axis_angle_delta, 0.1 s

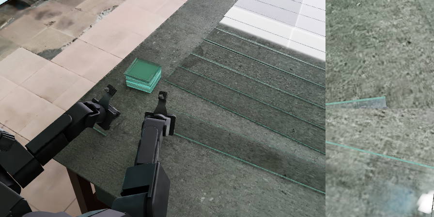R 649 -1 23, 72 28 -64, 36 -93 0, 8. L 565 138 47, 77 -11 -63, -17 -99 -3, 9. Camera -83 -476 1055, 56 36 -75, 55 -84 0

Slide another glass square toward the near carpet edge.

right position: 0.4 -0.2 1.7; rotation: 0.31 -0.95 0.05 1.5; gripper: 0.9
left position: 1.6 -3.1 0.2; rotation: -0.49 -0.06 -0.87 3.2; gripper: 0.9
